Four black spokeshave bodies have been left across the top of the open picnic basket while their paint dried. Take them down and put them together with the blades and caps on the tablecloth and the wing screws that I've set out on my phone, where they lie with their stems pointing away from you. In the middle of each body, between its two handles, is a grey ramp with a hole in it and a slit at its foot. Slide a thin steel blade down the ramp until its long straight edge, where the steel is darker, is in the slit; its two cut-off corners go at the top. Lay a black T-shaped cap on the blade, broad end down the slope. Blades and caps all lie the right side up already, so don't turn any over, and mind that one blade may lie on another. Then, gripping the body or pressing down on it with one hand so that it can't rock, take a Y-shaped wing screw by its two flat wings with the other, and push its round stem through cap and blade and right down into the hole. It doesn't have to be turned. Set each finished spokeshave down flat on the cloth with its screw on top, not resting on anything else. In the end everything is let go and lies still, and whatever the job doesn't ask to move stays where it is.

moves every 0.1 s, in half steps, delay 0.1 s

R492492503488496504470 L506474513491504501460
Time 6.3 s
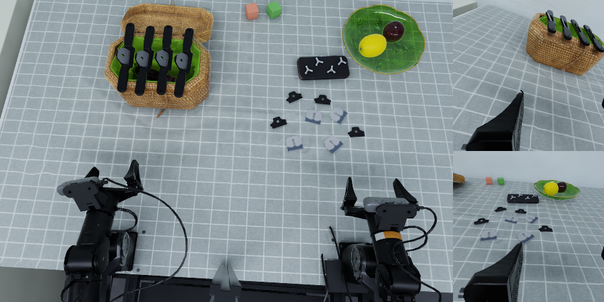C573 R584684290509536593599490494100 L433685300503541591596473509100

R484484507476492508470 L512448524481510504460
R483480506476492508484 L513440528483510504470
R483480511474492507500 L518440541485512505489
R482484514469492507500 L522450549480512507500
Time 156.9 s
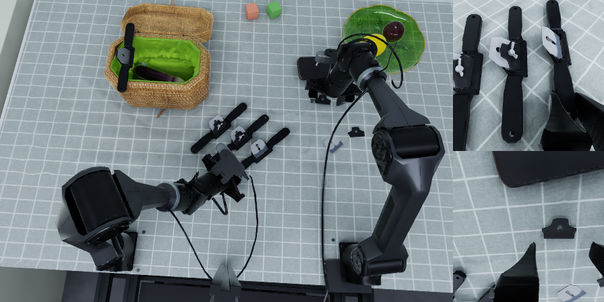C573 R570708354501600500599499487068 L508714305555572543563499423024

hold
hold
R500510504502500501486
R503524508503500499486
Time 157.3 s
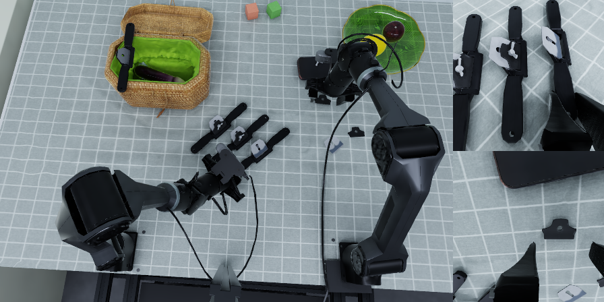C573 R570708354501600500599499487065 L508714305555572543563499423024

R503532510503498499493
R503540508
R505540504
R504538501
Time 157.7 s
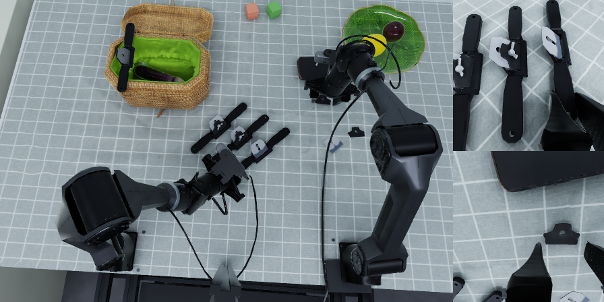C573 R569710355501600501599499487055 L508714305555572543563499423024

R504528501
R504520500
R504516500
R504514500
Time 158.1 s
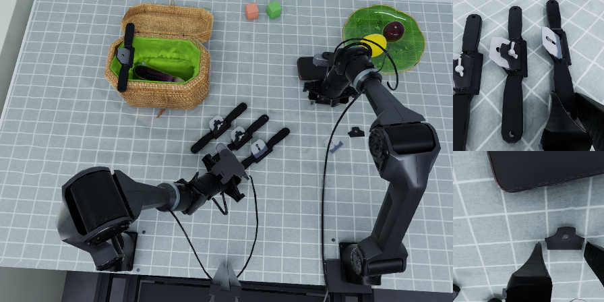C573 R569713355501600501599499487055 L508714305555572543563499423024

R504512501
R504512500
R504512500501500498483
R504508500501500498483
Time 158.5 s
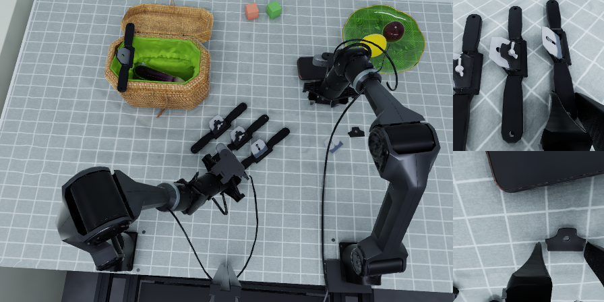C573 R570714355501600501599499487051 L508714305555572543563499423024

R503506499501500498491
R501508498
R501508498
R501508498
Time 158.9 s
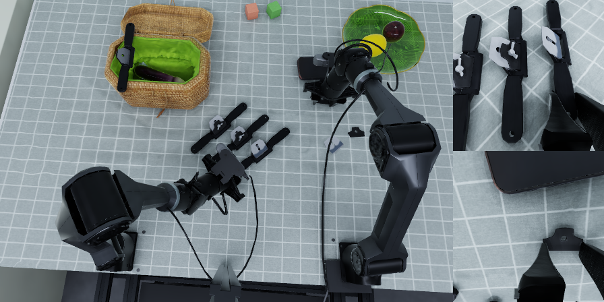C573 R570714355501600502599499487043 L508714305555572543563499423024

R501496498498498499506
R501484498
R499470497
R499456497
R498458499
R499462502
R499466504
R500468506
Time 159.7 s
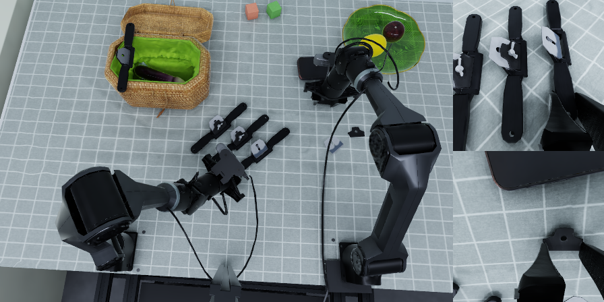C573 R570712355502600500599498487043 L508714305555572543563499423024

R500468506
R500474506
R499484502
R500494500
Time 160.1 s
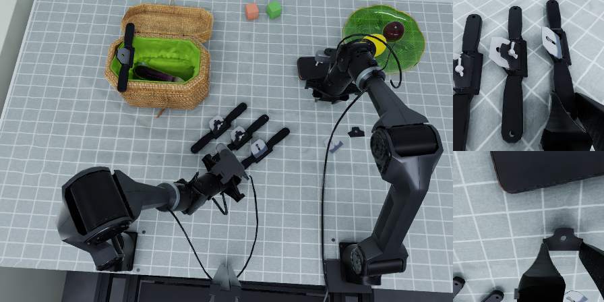C573 R570709355502600502599499487043 L508714305555572543563499423024

hold
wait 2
R479490481511490498500
R458480464521482495500
R460484470520482497500
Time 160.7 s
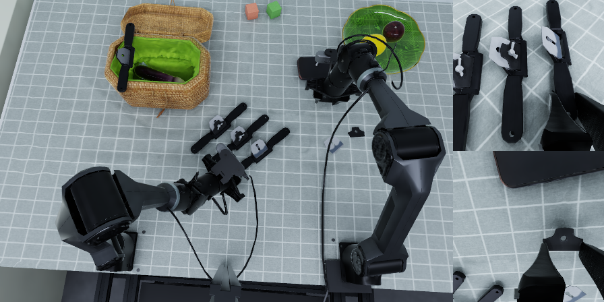C573 R569707353502600503599498489043 L508714305555572543563499423024

R451492470524478499500
R446498462526474499500
R460502470522480500500
R452502469523476500500
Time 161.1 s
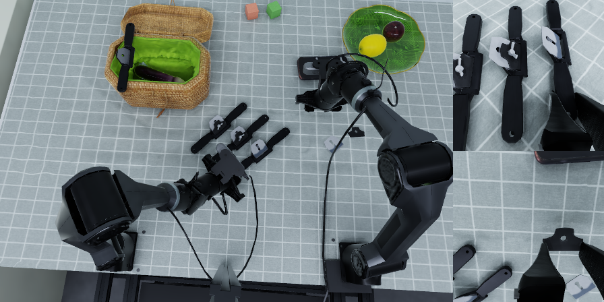C573 R561705346503599515600497502043 L508714305555572543563499423024

R444504461525472501500
R460504471521478502500
R452504469522476504500
R446502462526472506500
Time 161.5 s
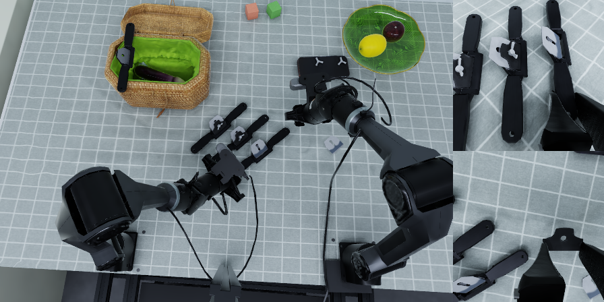C573 R554705339499596526599497514043 L508714305555572543563499423024

R439502453529466507500
R430504449529462507500
R430502449531462510500
R432500450530462512500
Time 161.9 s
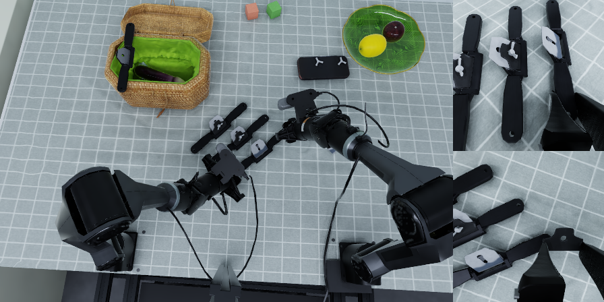C573 R545705331491592539595496532043 L508714305555572543563499423024

R430502447528464515500
R432502450526466516500
R449502465518476514500
R458504471513480511500
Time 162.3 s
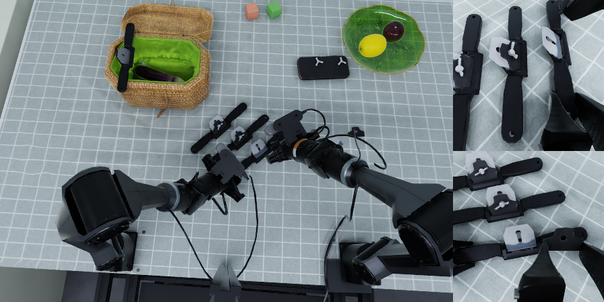C573 R535706322476585548586496550043 L508714305555572543563499423024

R461506472511482511500
R462510470509482510500
R465508474509484510500
R472508478507488509500
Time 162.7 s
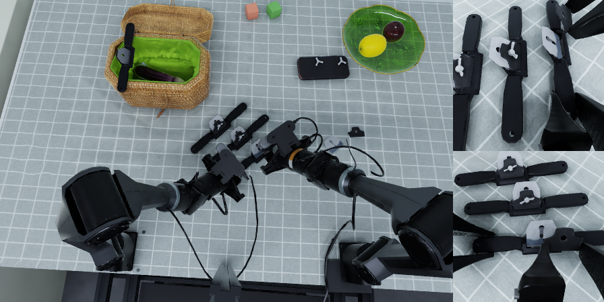C573 R529707318468581549580496559043 L508714305555572543563499423024

R479512488503494508500
R484516496500496504500
R489520500
R489520502
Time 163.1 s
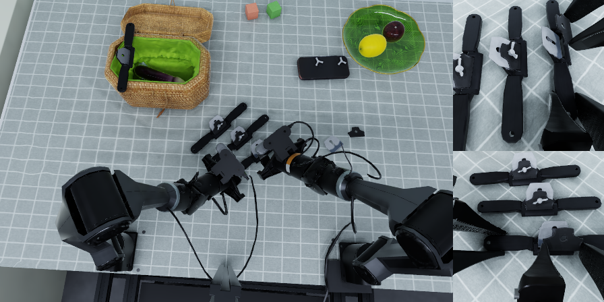C573 R526708316463579549578497563043 L508714305555572543563499423024

R487518506
R484516507
R486510508
R489504506502500505500
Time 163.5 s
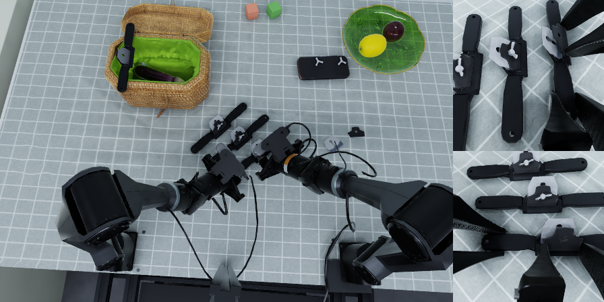C573 R525710316464580548577497563043 L508714305555572543563499423024

R492502505502502505500
R494502504500502506500
R495502502
R495504502
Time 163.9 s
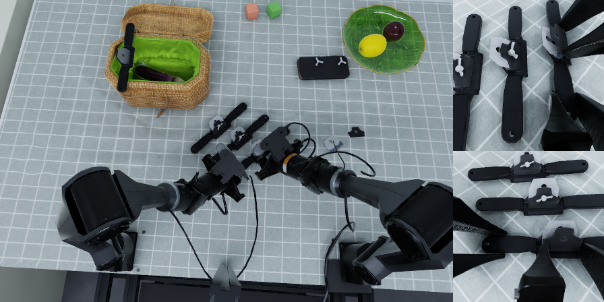C573 R525710316463579548577498563043 L508714305555572543563499423024

R495502502
hold
hold
hold
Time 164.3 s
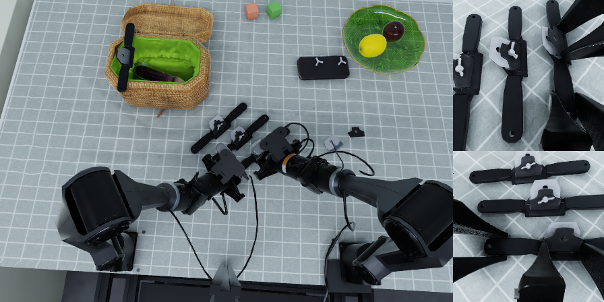C573 R524711317462579548577499563043 L508714305555572543563499423024

hold
hold
R504502501
R506502502
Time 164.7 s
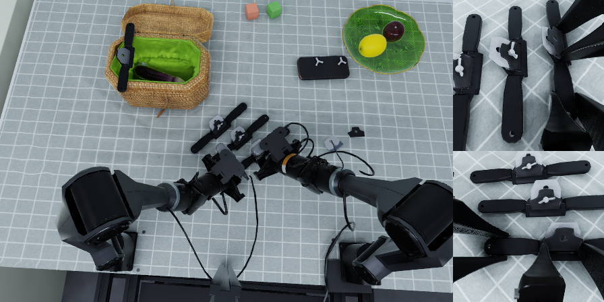C573 R524711316461579548577499564043 L508714305555572543563499423024

R506502500
R505502498
R505504498
R505504498
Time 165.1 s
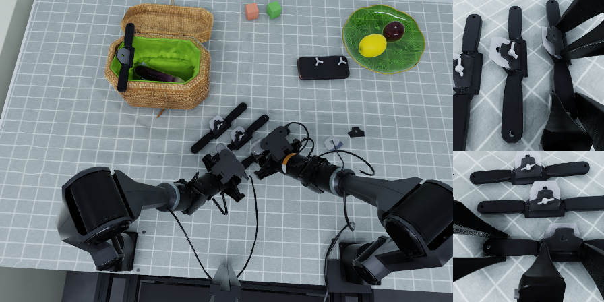C573 R524711317461578548577499564043 L508714305555572543563499423024

R505504498
R506504496
R504504495
R503504497
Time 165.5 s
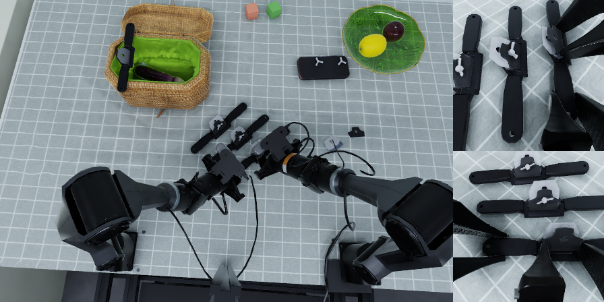C573 R524711317461578548577499563043 L508714305555572543563499423024

hold
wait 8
R498500499
R498502499
hold
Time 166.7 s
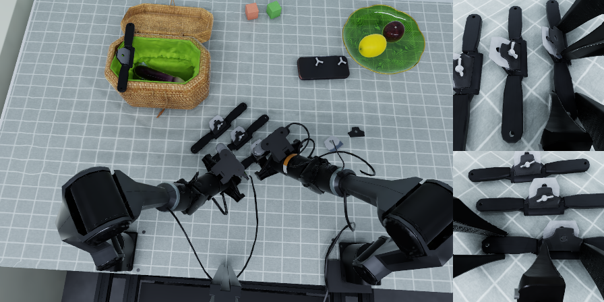C573 R525711317461579548577499563043 L508714305555572543563499423024

hold
hold
hold
R498500499500500500514
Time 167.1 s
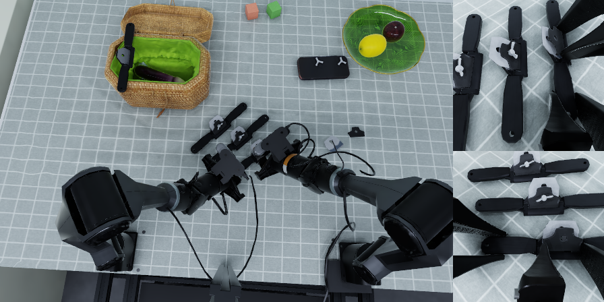C573 R525711317461579548577499563043 L508714305555572543563499423024

R500500500500502500509
hold
hold
hold
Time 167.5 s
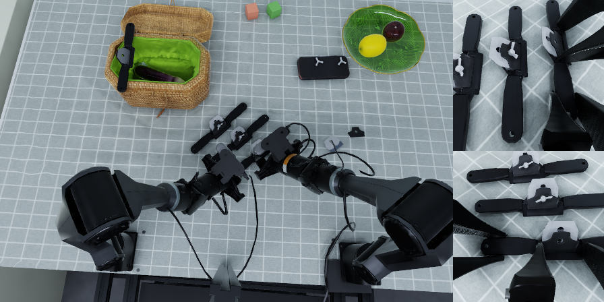C573 R525711317462578549578499563052 L508714305555572543563499423024

hold
R512480485506500502500
R523458473509500505500
R536454501512508509500
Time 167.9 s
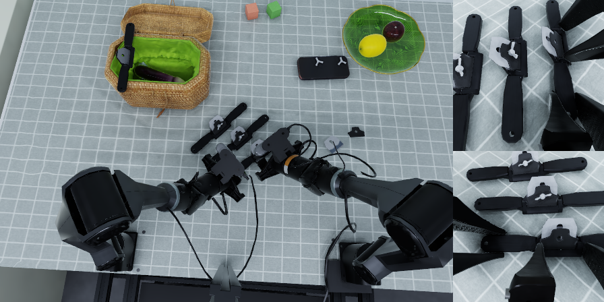C573 R526710315462578549578499562052 L508714305555572543563499423024

R545462539512518509500
R551470563512522509500
R538476551510518506500
R537478555510516506500
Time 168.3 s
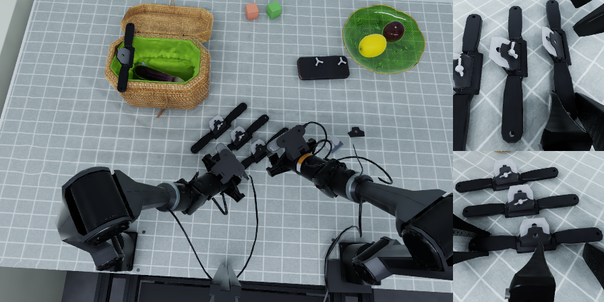C573 R533706319464575556584499555052 L508714305555572543563499423024

R541480565510518506500
R549482577510522506500
R535486559509516505500
R537488559509516504500
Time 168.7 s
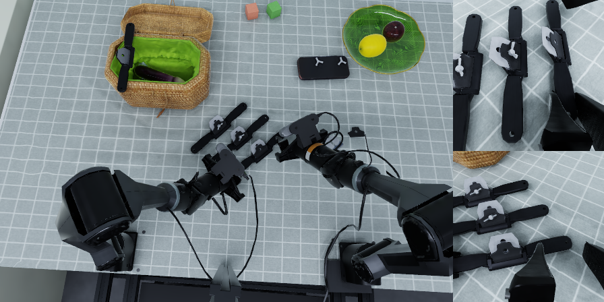C573 R541705328469572562589499545052 L508714305555572543563499423024

R544488564509516504500
R552488576511520504500
R537488559509514504500
R537488559510512502500
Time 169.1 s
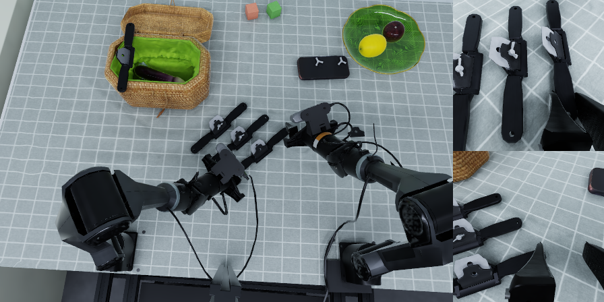C573 R548705337475569568593499536052 L508714305555572543563499423024

R544486564512514502500
R553486574514516503500
R540486558512512502500
R539486560512510502500
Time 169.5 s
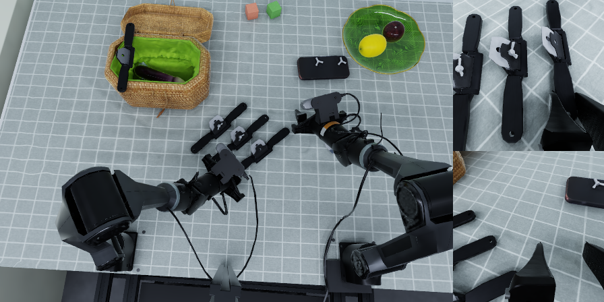C573 R556705347480566572596500527052 L508714305555572543563499423024

R545486567513510501500
R555484575514512501500
R540484558512510502500
R540486558513508501500
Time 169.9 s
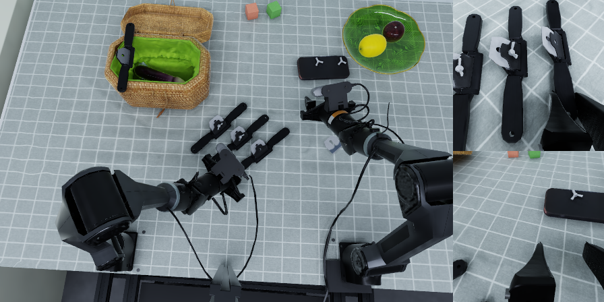C573 R563704356485562577598499520052 L508714305555572543563499423024

R544486564514508501500
R555484575516510502500
R542484557514508501500
R542484557514508501500
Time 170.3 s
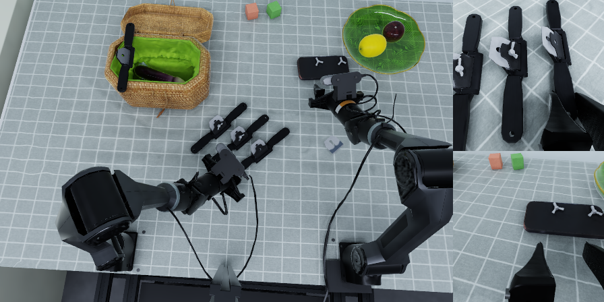C573 R571704365489558581599499515052 L508714305555572543563499423024

R544486562515508499500
R549484566515508499500
R541484555513506499500
R534488545511504500500
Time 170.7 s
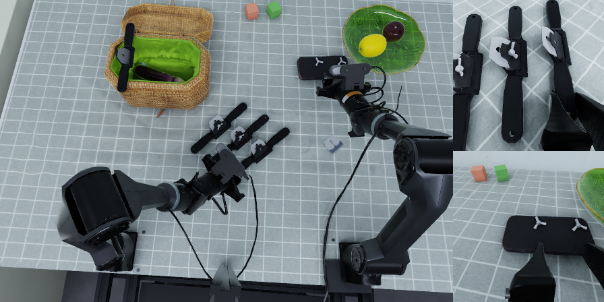C573 R578704374493553584600499509052 L508714305555572543563499423024

R527492541511502500500
R524494537511502500500
R520494531509502499500
R517492528509502499500
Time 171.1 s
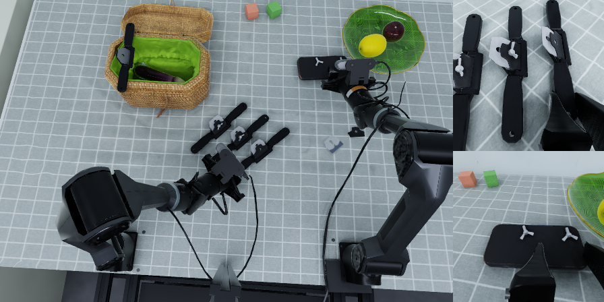C573 R582706379495550586600498507052 L508714305555572543563499423024

R516490525507502498500
R517488524507502498500
R517488524507502498500
R517488524507502498500
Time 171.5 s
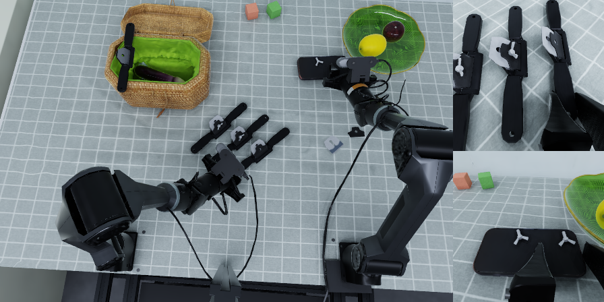C573 R584707382496549587600498506052 L508714305555572543563499423024

R514488520507500498500
R509486514506500500500
R506484511
R505484510
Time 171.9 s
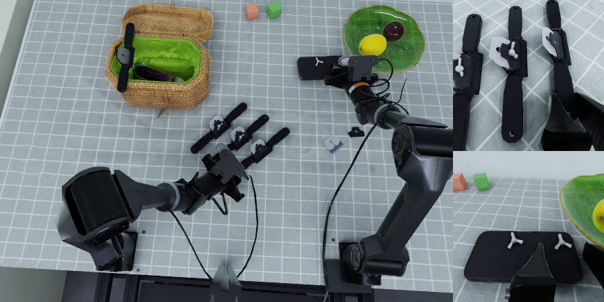C573 R585707384496548588600498505052 L508714305555572543563499423024

R503484510
R503484510
R502488507
R502490505
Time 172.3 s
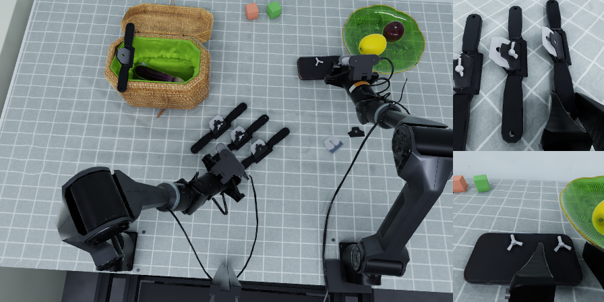C573 R585706384496547588600498505052 L508714305555572543563499423024

R502492505
R503494503
R502496501
hold
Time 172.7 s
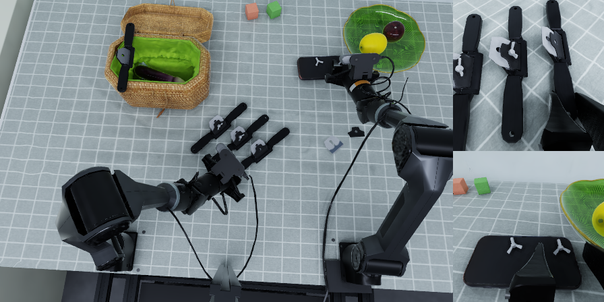C573 R586705385496546588600498505052 L508714305555572543563499423024

hold
hold
R503514508500498500480
R507528516500494500480
R506526513500494500490
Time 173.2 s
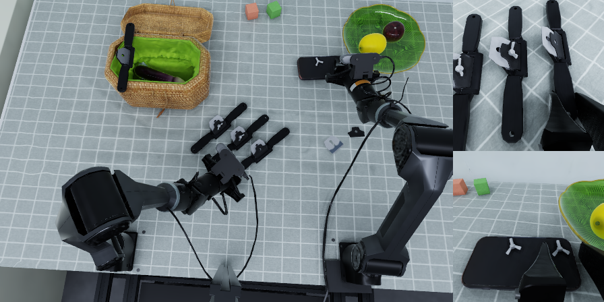C573 R586706386496546589600498506038 L508714305555572543563499423024

R501532503
R497532497
R495526496
R497518497
